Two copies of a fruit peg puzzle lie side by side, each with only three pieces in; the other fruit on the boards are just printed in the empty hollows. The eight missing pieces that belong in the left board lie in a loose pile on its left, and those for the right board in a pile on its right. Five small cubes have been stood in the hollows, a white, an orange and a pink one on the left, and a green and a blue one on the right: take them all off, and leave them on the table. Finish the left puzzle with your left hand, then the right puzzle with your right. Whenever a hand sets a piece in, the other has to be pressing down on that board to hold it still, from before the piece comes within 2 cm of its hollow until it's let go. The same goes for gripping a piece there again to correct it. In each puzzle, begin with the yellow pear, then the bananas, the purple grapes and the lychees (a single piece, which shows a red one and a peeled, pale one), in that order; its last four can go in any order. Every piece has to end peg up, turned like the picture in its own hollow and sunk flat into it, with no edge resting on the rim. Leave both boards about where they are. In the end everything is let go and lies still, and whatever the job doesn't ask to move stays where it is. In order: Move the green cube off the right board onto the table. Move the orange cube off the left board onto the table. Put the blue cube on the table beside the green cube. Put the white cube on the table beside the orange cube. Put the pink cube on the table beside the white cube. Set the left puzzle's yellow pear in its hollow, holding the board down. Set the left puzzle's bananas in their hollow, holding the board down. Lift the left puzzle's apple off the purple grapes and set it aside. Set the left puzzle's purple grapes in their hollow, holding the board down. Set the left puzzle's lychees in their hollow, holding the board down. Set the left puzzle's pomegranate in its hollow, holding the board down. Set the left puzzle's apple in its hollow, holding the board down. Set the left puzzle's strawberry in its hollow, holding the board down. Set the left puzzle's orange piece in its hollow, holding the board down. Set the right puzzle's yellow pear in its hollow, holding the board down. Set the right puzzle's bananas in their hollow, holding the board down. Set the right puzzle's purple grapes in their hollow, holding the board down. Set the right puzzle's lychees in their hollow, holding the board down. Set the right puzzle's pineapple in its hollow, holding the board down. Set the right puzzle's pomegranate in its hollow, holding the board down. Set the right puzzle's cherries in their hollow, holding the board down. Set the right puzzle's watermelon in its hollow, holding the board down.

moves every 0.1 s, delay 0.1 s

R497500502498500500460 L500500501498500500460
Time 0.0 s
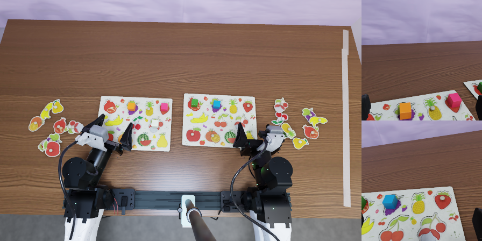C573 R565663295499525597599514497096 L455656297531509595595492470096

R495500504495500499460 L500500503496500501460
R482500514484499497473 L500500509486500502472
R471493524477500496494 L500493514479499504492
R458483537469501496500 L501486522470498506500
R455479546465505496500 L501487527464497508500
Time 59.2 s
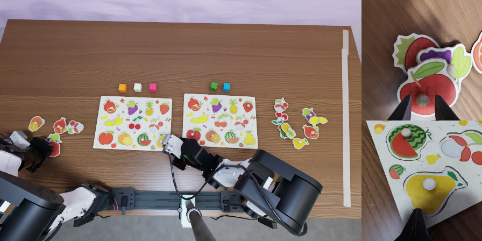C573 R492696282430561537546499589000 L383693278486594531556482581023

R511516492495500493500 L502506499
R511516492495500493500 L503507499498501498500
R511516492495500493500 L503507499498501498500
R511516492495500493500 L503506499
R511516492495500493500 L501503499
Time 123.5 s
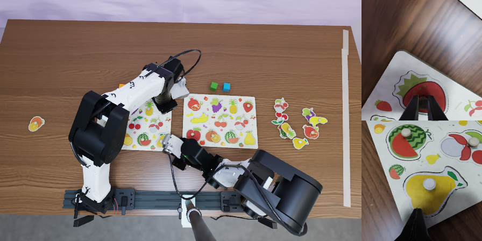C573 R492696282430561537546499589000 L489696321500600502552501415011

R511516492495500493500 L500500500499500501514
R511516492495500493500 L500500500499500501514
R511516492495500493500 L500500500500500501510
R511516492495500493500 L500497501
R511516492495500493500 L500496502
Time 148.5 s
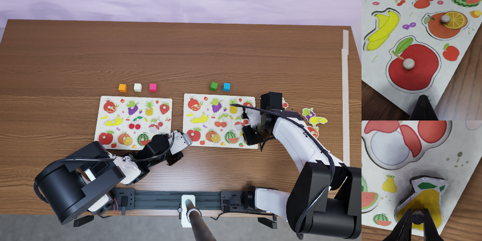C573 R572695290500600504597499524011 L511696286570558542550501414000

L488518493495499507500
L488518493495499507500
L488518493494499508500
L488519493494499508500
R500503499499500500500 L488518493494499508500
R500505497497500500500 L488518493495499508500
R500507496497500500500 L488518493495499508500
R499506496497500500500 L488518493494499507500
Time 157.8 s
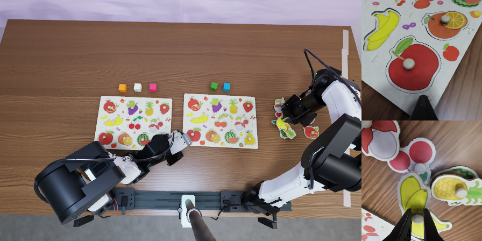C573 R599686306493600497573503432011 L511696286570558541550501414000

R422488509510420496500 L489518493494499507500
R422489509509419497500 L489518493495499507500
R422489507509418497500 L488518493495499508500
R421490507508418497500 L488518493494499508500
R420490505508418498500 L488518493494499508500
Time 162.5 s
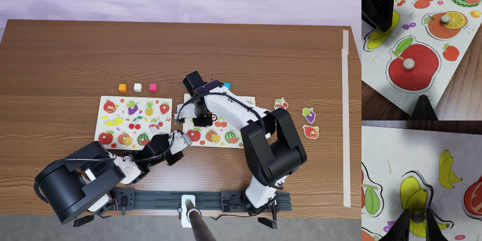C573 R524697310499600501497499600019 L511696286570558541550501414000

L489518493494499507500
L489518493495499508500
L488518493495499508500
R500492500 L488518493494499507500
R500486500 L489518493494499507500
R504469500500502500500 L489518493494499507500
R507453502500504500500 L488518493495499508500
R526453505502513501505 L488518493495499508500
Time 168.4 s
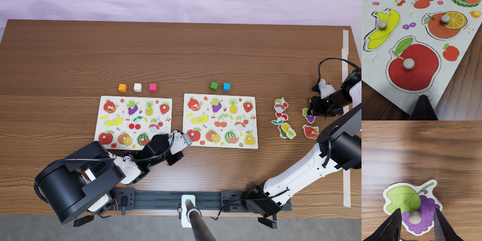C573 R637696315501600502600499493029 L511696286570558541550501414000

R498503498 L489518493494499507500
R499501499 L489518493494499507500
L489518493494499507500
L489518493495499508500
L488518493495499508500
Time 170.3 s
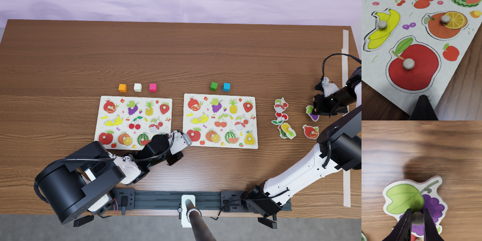C573 R636690314500600500600500492011 L511696286570558541550501414000

R432480507501510500500 L489518493494499507500
R415488510501512500500 L488518493494499508500
R414489515503515499500 L488518493495499508500
R416489517505516498500 L488518493495499508500
R417488518506517498500 L488518493494499508500
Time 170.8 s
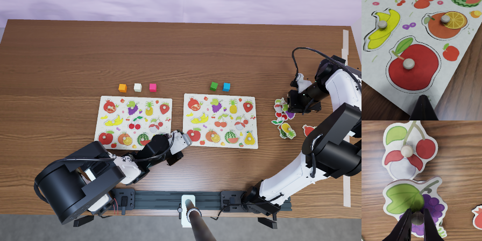C573 R607686315498600496599501486011 L511696286570558541550501414000

R416489518506517498500 L489518493494499507500
R415490517505516499500 L489518493494499507500
R414491516505516499500 L489518493494499508500
R414491515505517500500 L488518493495499508500
R417494513505517500500 L488518493495499508500
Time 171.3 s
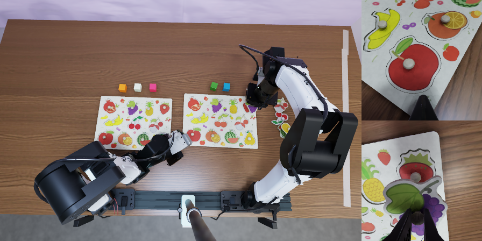C573 R571685320500600498597499477011 L511696286570558541550501414000

R422497513504517500500 L489518493494499507500
R440507514504516500500 L489518493494499507500
R455518515504514501500 L489518493494499507500
R476526510502512501500 L488518493494499508500
R489527509503509501500 L488518493495499508500
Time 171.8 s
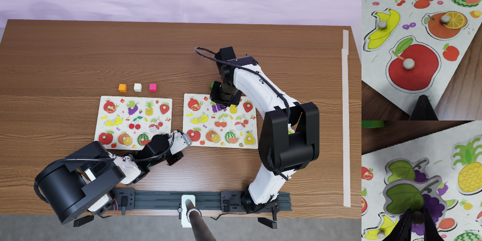C573 R543688322500600500594500467011 L511696286570558541550501414000

R495520507502506500500 L488518493495499508500
R497514505502504500500 L489518493494499507500
R497507506503503500500 L489518493494499507500
R498503505502502500500 L489518493494499507500
R498502503 L488518493495499508500
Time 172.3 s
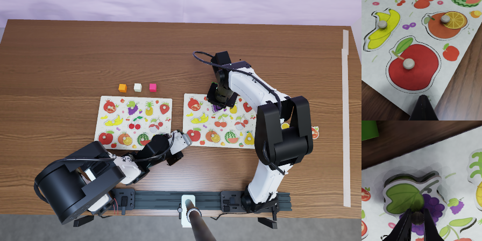C573 R542695323500600501592500461011 L511696286570558541550501414000

R498501503 L488518493495499508500
R498501503 L488518493494499508500
R498501503 L489518493494499507500
R498501503 L489518493494499507500
R498500502 L489518493494499508500
R499499502 L488518493495499508500
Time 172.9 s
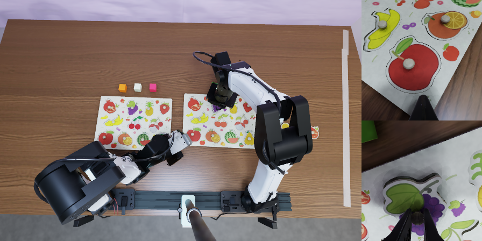C573 R542695324500600501592500460011 L511696286570558541550501414000

R499498502 L488518493495499508500
R499498502 L489518493494499507500
R499498502 L489518493494499507500
R500498502 L489518493494499507500
R500499502 L488518493494499508500
R501499502 L488518493495499508500
L488518493495499508500
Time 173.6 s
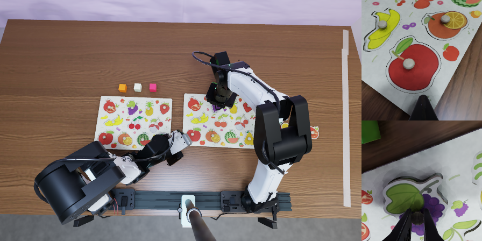C573 R542695324500600502592501460011 L511696286570558541550501414000

L488518493494499508500
L489518493494499507500
L489518493494499507500
R501503499 L488518493494499508500
R501506498498500500500 L488517493495499508500
R501507497 L488518493495499508500
R501508496 L489518493494499507500
R501505497 L489518493494499507500
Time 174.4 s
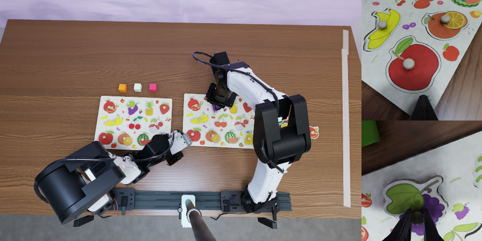C573 R542696324501600501592500460011 L511696286570558541550501414000

R501504498 L489518493494499507500
R501504497 L488518493495499508500
R501504496 L488518493495499508500
R502504496 L488518493495499508500
R501504496 L489518493494499507500
R501504495 L489518493494499507500
R501504495 L489518493494499507500
R501503495 L489518493494499508500
R501503495 L488518493495499508500
R501495495 L488518493495499508500
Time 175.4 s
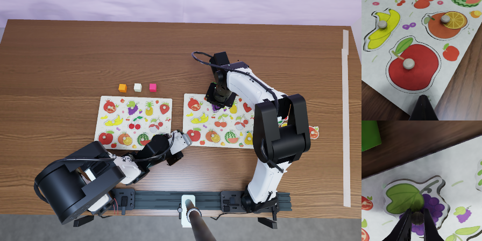C573 R542696325500600502592501460011 L511696286570558541550501414000

R501487495 L489518493494499507500
R501487496 L489518493494499507500
R500487496 L489518493494499507500
R500490498 L488518493495499508500
R499492503502500501500 L488518493495499508500
R499494504 L488518493494499508500
R498497504 L489518493494499507500
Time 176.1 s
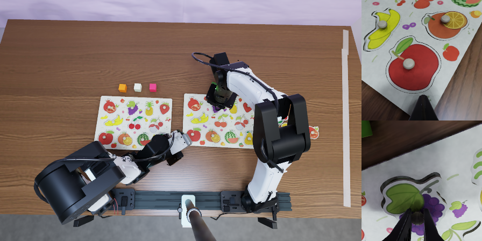C573 R542696323501600500592499460011 L511696286570558541550501414000

R498497503 L489518493494499507500
R499497502 L489518493494499507500
R499496502 L488518493495499508500
R499495503 L488518493495499508500
R499495503 L488518493495499508500
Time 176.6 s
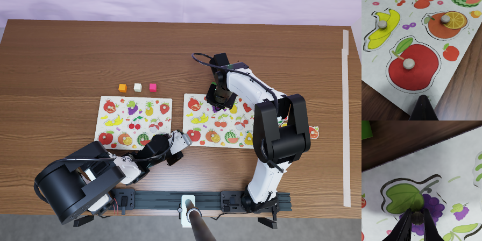C573 R542697323501600500592499460011 L511696286570558541550501414000

R499495503 L489518493494499507500
R499495502 L489518493494499507500
R499495503 L489518493494499507500
R499495502 L488518493494499508500
R499495502 L488518493495499508500
R499495502 L488518493495499508500
R499495502 L488518493494499508500
R499495502 L489517493494499507500
R499496502 L489518493494499507500
R500498501 L489518493494499508500
R500499501 L488518493495499508500
L488518493495499508500
L489518493494499507500
R500502500 L489518493494499507500
R500503499499500500500 L489518493494499507500
R500504499 L488518493495499508500
R500505499 L488518493495499508500
R501505499 L488518493494499508500
R501505499 L489518493494499507500
R501505499 L489518493494499507500
R501505498 L489518493494499508500
R501505498 L488518493495499508500
R501505498 L488518493495499508500
R501505498 L489518493494499507500
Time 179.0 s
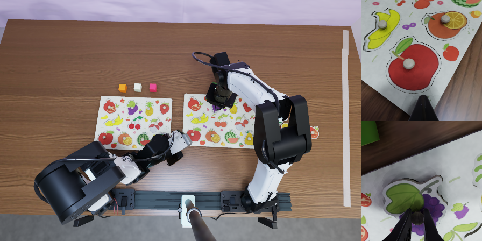C573 R542696324500600502592501460011 L511696286570558541550501414000

R501505497 L489518493494499507500
R500505497 L489518493494499507500
R500505497 L489518493494499508500
R500505497 L488518493495499508500
R500505497 L488518493495499508500
R500504497 L488518493494499507500
R500503498 L489518493494499507500
L489518493494499507500
L488517493495499508500
R500500499499500499514 L488518493495499508500
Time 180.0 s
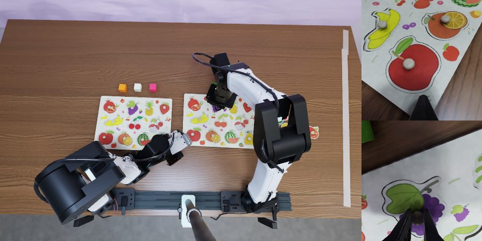C573 R542697324500600501592500460011 L511696286570558541550501414000

R500500499499500499514 L488518493495499508500
R500500500499500499509 L489518493494499507500
L489518493494499507500
L489518493494499507500
L489518493494499508500
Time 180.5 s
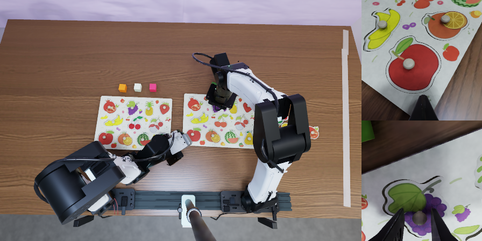C573 R542697324500600501592500460024 L511696286570558541550501414000

R501493500 L488518493495499508500
R501487500 L488518493495499508500
R505470500 L488518493494499507500
R509455502 L489518493494499507500
R529456504502499500500 L489518493494499507500
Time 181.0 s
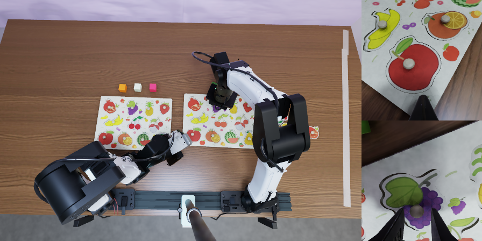C573 R542695323501600497592498460024 L511696286570558541550501414000

R548461504503498501500 L488518493495499508500
R572471503503497501500 L488518493495499508500
R584479503503495501500 L488518493495499508500
R588483503503492500500 L489518493494499507500
R589484504504490500500 L489518493494499507500
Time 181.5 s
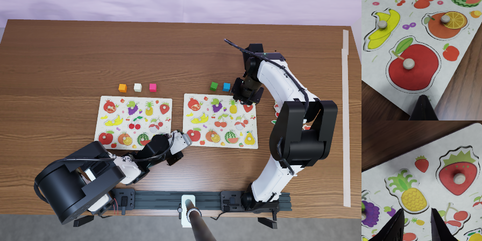C573 R567688324500600495590498457024 L511696286570558541550501414000

R587484507504488500500 L489518493494499507500
R586488508503487500500 L489518493494499508500
R573498505501486500500 L488518493495499508500
R558504502500487500500 L488518493495499508500
R533508500500488500500 L489518493494499507500
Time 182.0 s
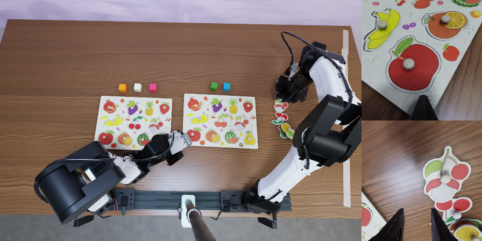C573 R603686325499600498592500461024 L511696286570558541550501414000

R516509503501490499500 L489518493494499507500
R505506504502493499500 L489518493494499507500
R503504506503496499500 L488518493494499508500
R502502505503497499500 L488518493495499508500
R501501504502498499500 L488518493495499508500
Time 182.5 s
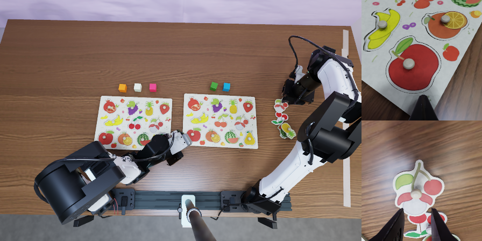C573 R609690325499600496595500469024 L511696286570558541550501414000

R501500503 L488518493494499508500
R501500502 L489518493494499507500
R501499502 L489518493494499507500
R501499502 L488518493494499508500
R501499502 L488518493495499508500
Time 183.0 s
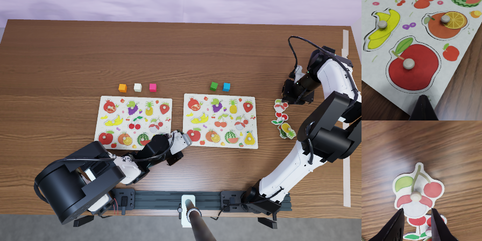C573 R609690325499600497595500469024 L511696286570558541550501414000

R501499501 L488518493495499508500
R501498501 L489518493494499508500
R500498501 L489518493494499507500
R500497501 L489518493494499507500
R500497500 L489518493494499507500
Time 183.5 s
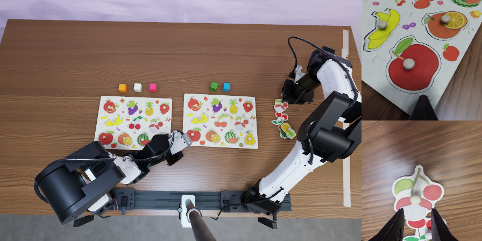C573 R609690325499600497595500470024 L511696286570558541550501414000

R500497500 L488518493495499508500
R500498500 L488518493495499508500
R500497500 L488518493494499508500
R500498500 L489518493494499507500
R500497500 L489518493494499507500
R500498500 L489518493494499508500
R500498500 L488518493495499508500
R500497501 L488518493495499508500
R500497501 L489518493494499507500
R500497501 L489518493494499507500
R500497501 L489517493494499507500
R500498501 L488518493494499508500
L488518493495499508500
L488518493495499508500
L488518493494499508500
R499504499 L489518493494499507500
R497508498498500499500 L489518493494499507500
R497513498 L489518493494499507500
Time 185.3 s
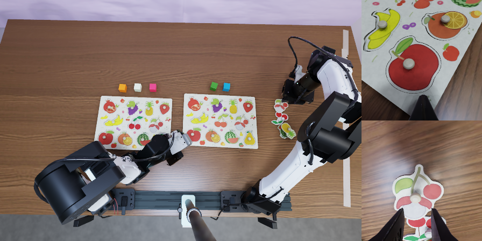C573 R609690325500600497595500470024 L511696286570558541550501414000

R497515500 L488518493495499508500
R498517501 L488518493495499508500
R499518501 L488518493494499508500
R500517501 L489518493494499507500
R500517501 L489518493494499507500
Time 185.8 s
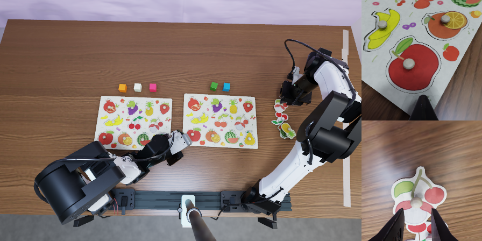C573 R609692325501600498596498471024 L511696286570558541550501414000

R499515501 L488518493494499508500
R499515499 L488518493495499508500
R498515498497501502500 L488518493495499508500
R498515498497501502500 L489518493494499507500
R498515498497501502500 L489518493494499507500
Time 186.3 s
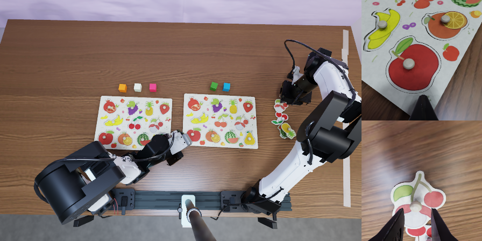C573 R609693326502600499596498471024 L511696286570558541550501414000

R498514498497501501500 L489518493494499507500
R498509499 L488518493495499508500
R499504500 L488518493495499508500
L488518493494499508500
L489517493494499507500
